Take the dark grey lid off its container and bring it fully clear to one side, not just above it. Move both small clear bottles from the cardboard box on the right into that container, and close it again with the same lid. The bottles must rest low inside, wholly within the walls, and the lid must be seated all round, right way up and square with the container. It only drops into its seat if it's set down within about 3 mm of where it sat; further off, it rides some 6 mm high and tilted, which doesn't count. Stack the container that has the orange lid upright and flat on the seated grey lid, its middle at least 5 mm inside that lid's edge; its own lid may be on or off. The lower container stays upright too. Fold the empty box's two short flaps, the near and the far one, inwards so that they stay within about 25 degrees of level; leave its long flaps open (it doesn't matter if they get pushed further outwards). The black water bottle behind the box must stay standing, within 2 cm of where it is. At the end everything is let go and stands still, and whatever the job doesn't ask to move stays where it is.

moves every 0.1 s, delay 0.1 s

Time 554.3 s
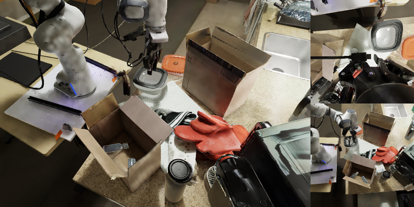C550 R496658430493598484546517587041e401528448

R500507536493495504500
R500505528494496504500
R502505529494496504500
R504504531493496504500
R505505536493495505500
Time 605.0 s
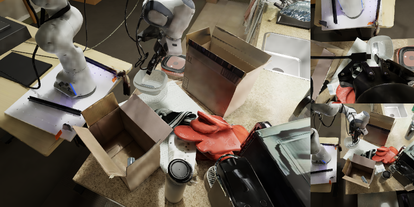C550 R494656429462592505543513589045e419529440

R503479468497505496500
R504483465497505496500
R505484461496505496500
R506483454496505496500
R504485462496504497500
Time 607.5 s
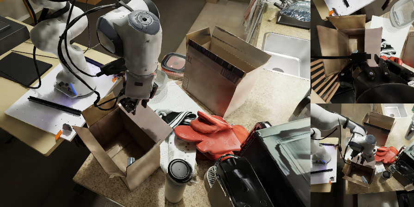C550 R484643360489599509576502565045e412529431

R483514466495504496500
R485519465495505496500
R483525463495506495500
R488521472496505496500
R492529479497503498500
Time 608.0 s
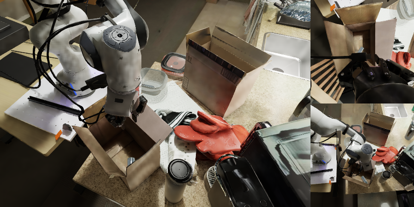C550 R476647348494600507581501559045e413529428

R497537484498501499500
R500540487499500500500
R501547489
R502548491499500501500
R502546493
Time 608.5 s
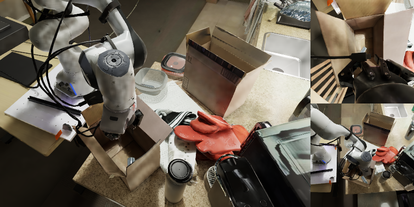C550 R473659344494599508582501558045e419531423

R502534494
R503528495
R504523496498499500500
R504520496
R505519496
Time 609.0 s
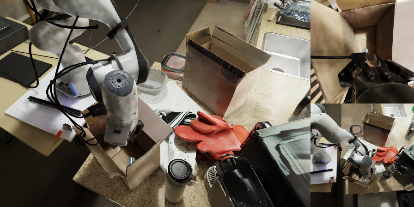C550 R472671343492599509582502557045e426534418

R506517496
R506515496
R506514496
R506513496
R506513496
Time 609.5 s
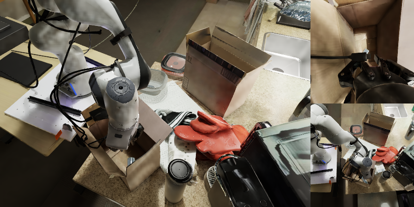C550 R472676343491599509582502558045e429536416

R506511496498499499500
R505508497
R506505496
R506503495
R506502495
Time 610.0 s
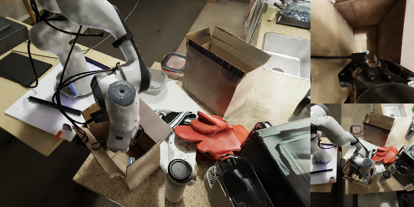C550 R472679343491599510582502558045e431537415

R506502495
R505502496
R503502497
R501501498
R500501499
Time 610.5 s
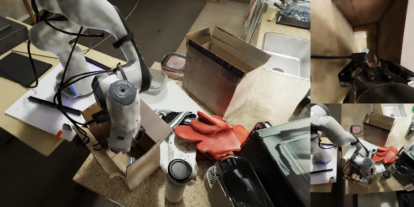C550 R473679342492599508581502558045e431537415

hold
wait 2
R501511499
R502524498498500500500
R502535496497501500500
R502542496496501500500
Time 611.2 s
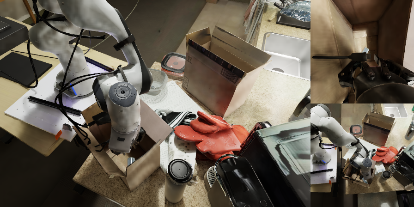C550 R474682341493600506582502558045e433539413

R501544496496503500500
R500543495496504499500
R499530496497503499500
R498525495497504499500
R499521494497505498500
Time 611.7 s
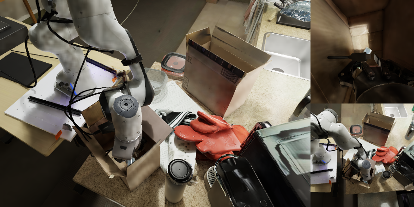C550 R475697340494600502584504554045e441545408

R500519494496506498500
R500514495497504499500
R500513497498504499500
R501511498498504499500
R501510497498504499500
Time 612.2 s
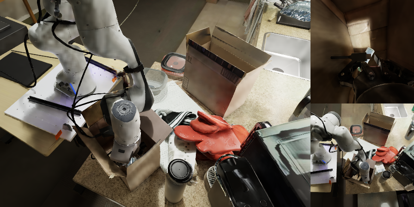C550 R474703338496600499587505550045e444549405

R501507498499503499500
R501507498499503499500
R501507498498503499500
R501508498498503499500
R500509499498503500500
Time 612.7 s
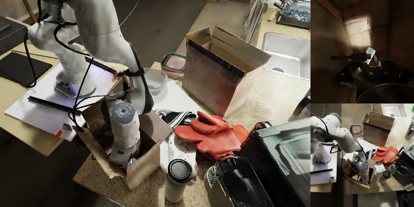C550 R474706337497600497588504547045e446551403

R500507499
R500504499
R501502499
hold
hold
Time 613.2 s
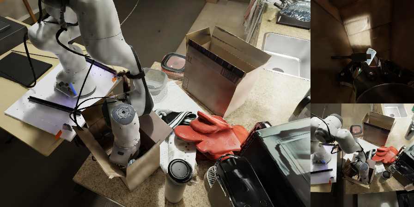C550 R474709337497600496588505547045e447552402

R501500500500502500460
R501500500500501500460
R501500500500501500460
R501500500500500500465
R500500501500500500466
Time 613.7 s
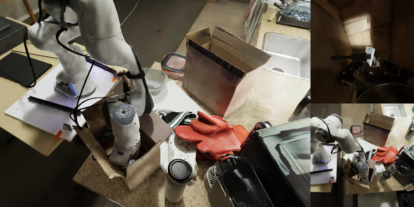C550 R474708337497600496589505545033e447552402

R500500501500500500467
R500500501500500500468
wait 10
R498491507505497502490
R497481513509495504490
R495472518513494505490
R493463520515493505490
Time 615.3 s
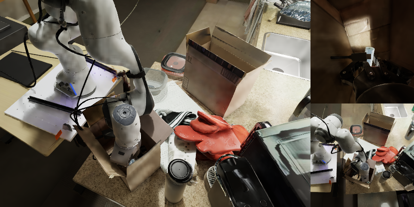C550 R474708339496600500589504546032e446552402

R491457519515494504490
R488455519516495504490
R486449520516496502490
R485443521516498501490
R485437519515500500490
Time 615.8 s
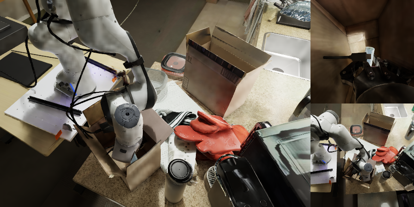C550 R474696347491598517587499549032e440545407

R485433517513501500490
R486427514509501501490
R488423511506500502490
R490417509503499504490
R492412508500499506490
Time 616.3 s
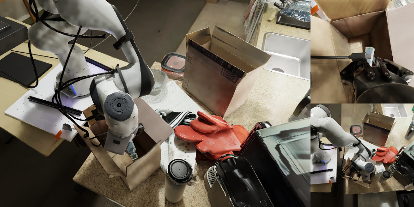C550 R472675351492595529588493547032e430537414

R501414516499497506490
R509419525498495505490
R516440534498493503490
R520459538498492501490
R520474540499491500490
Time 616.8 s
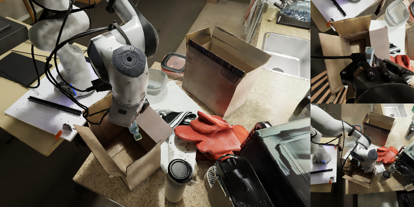C550 R478648357488596526586497552032e419531424

R510486531500493500490
R508490533500493500490
R509491534500493499490
R514490539499492498490
R512490533499494498490
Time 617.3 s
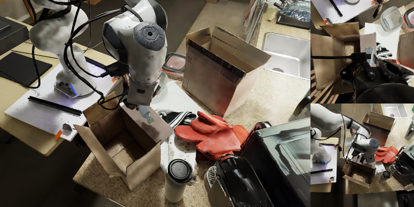C550 R487644369487596524580496560032e417530429

R511493536499494497490
R509496538499493496490
R510498543499492495490
R506498537499494495490
R503499539500494495490
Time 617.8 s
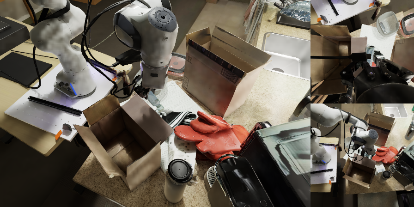C550 R494644382487597521573495568032e414529433

R499501542500494495490
R498504547501493494490
R497503539500494495490
R494504539500494495490
R491506540500493495490
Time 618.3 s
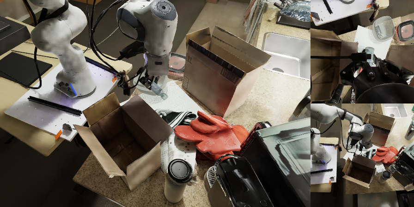C550 R497647397489598519567493574032e410528437

R490508545501493494490
R490506538501494495490
R489506539501493495490
R489507540501492494490
R489509545501491494490
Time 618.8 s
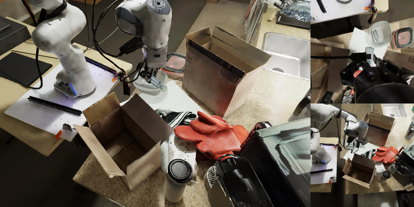C550 R496651411492598518561490579032e405528441

R490506536501492495490
R489507537501492495490
R489509538501492494490
R489511543501491494490
R489509535501492495490
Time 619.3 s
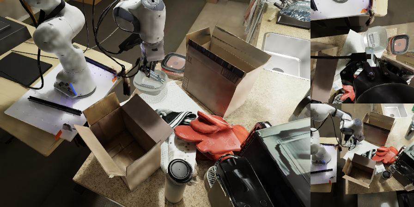C550 R494656425494598518554488584032e400528444

R488510535501491495490
R488511536501491494490
R487513541502490494490
R489510533502492495490
R489511533502491495490
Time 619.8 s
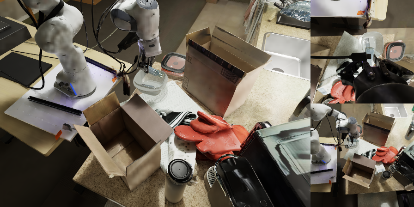C550 R491662439497598518545485588032e398528445

R490513534502491494490
R490515538502490494490
R490513532501491495490
R494514528501494497490
R498514522501496498490
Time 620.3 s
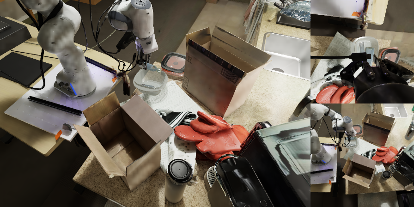C550 R488667452501598519536482591031e398528445

R501514519501497499490
R502514517
R502512515
R503510513
R504508512
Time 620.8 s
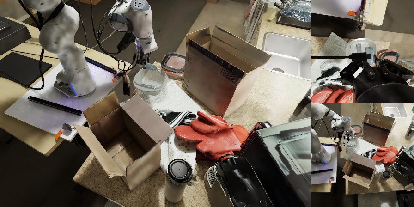C550 R488672458501598518534482592031e402528445

R504506511
R505506511
R505505511
R505504510
R504502508
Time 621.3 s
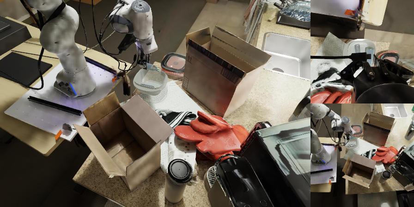C550 R488675461501598518534482592032e406528445

R504501506
R503499505
R503499504
R503499504
R502499504
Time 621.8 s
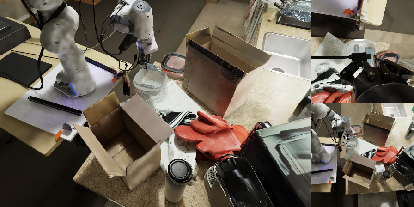C550 R489675462501598519534482592032e407528446

R502499502
hold
hold
hold
hold
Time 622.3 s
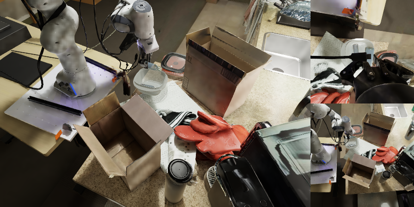C550 R490675463502598519533481592032e408528446

hold
R498515500
R496530500
R496535500
R496543499
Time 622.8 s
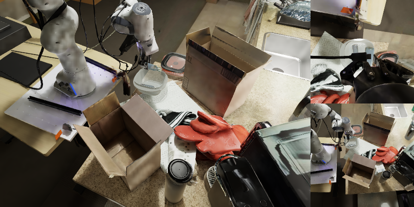C550 R489678463502598521533480592031e412528446

R498546498
R501535499
R503534499
R505532500
R505530500
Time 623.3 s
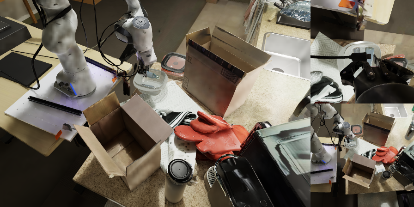C550 R487692463501598521534480592031e428532448

R504523501
R503521501
R503517500
R503515500
R503513499
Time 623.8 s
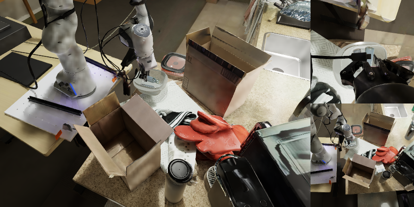C550 R488700463500598520533481592031e440536449

R504511499
R504511498
R503510498
R503510498
R503507499
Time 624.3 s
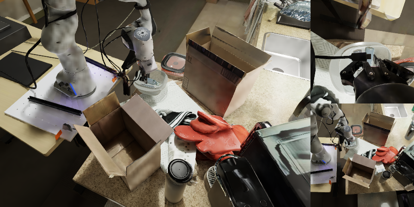C550 R488704463500598520533481592031e445539449

R503504499
R502501499
hold
hold
hold
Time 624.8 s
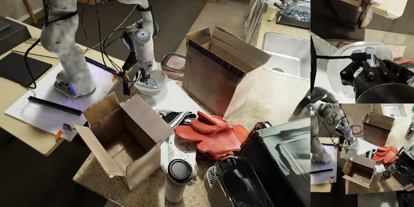C550 R488706463501598520533481592031e447540449

hold
hold
R499500499500499500514
R499500499500499500509
R499500499500500500509
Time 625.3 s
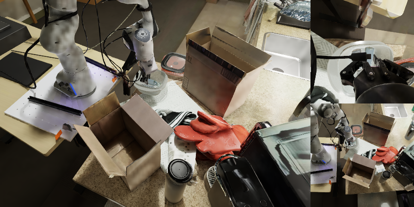C550 R489705463501598520533481592033e447541448

hold
hold
hold
hold
hold
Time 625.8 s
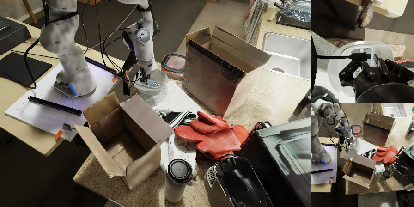C550 R489705463501598520533481592040e447540448

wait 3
R499487499
R499475497
R498463496
R496453497
R493440498
R490431498
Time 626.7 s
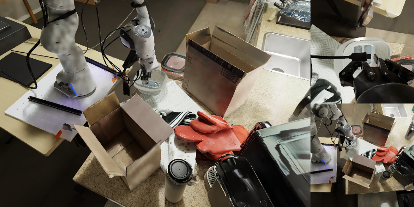C550 R490699460502598518532482593040e439536448

R497429499498501502500
R503431500494501503500
R507447500491502503500
R508464499491502504500
R508479500491502504500
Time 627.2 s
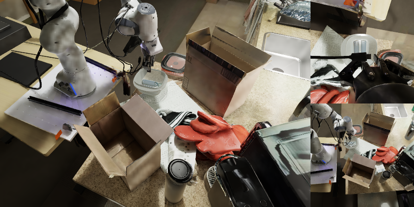C550 R494678460502599513531487594040e415528446

R508487500493502505500
R508491500494502505500
R508492500494502504500
R508493500494502504500
R507494500495502504500
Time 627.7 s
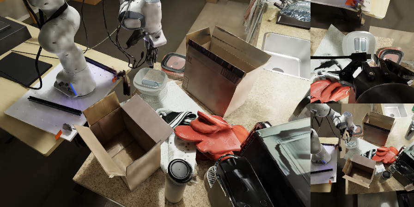C550 R497673461501600506531494595040e412528446

R507495500495502505500
R505496499496502504500
R503498498497502504500
R501499498497502504500
R499499498497502504500
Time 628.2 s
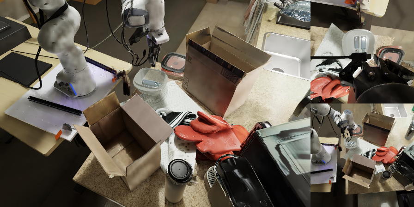C550 R500672461500600503531497595040e413528447

R499499498498501503500
R499498498498501503500
R500498498498501503500
R500499498
hold
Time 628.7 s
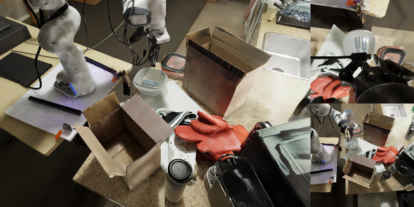C550 R499672461497600501532500595040e414528447

hold
hold
hold
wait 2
R502500507498492498500
R504500514496484497500
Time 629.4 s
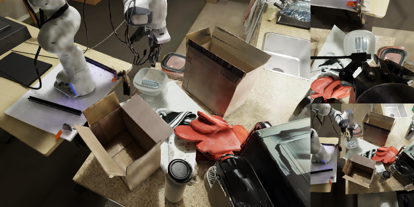C550 R499672461496600500532501595040e415528447

R505500522495478496500
R507501528495474496500
R508502529495472495500
R509503529496472495500
R509504529496471495500
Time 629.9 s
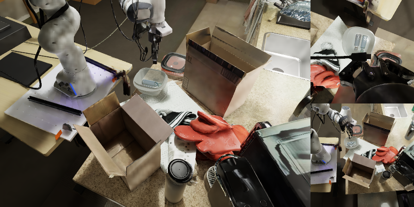C550 R501671467500600491507509599040e415529448

R509504530496471496500
R509503530496471496500
R510503531496471496500
R509503531496471496500
R509503532496470496500
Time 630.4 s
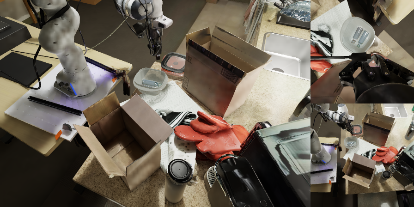C550 R503672475508598484474518595040e418529450

R508504533497470496500
R508504533497470496500
R507504533497470497500
R506503534496470497500
R506503534496470497500
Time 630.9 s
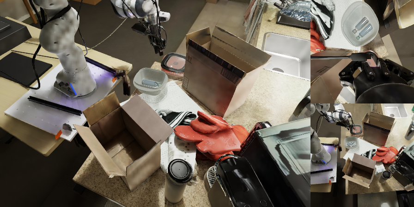C550 R507672484519596480445528578040e422530451

R506503535496470497500
R505506534497470498500
R504507533497470498500
R505515536497473499500
R505521538498477499500
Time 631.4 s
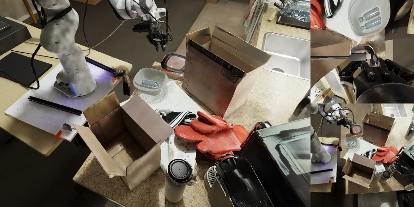C550 R510673492531593480423537553040e426531452

R503519534500484500500
R502524530502491501500
R501524525502495502500
R501524522502497502500
R500523519502498502500
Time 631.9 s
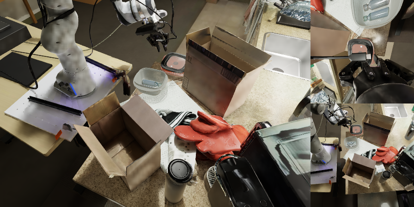C550 R512679500535592483417539539040e436535453

R499520516
R499517514
R498515513
R498513512
R497512511
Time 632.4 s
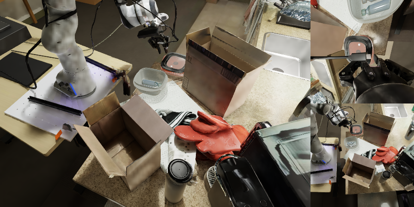C550 R514685503534593484416538539040e443539454

R497512511
R496509510
R496507509
R495505507
R495503506
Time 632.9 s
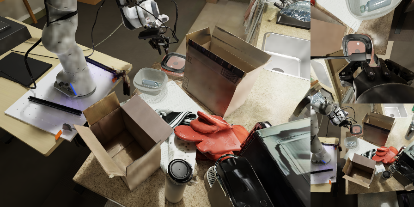C550 R514687505534593484416538539040e446540455

R494503506
R494503506
R494502506
R496502504
R498501501
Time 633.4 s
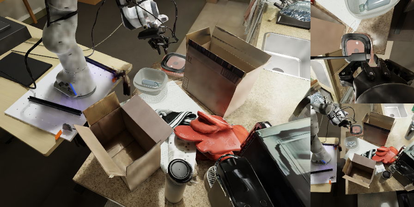C550 R513688506534593484416538538040e446541455

hold
hold
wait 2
R498500501
R501508501
R504514500
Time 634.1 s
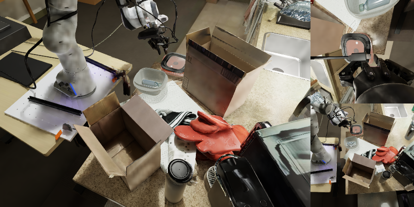C550 R513688506534593484416538538040e447541456

R505516499
R507517500
R508515502
R508513503
R506510504
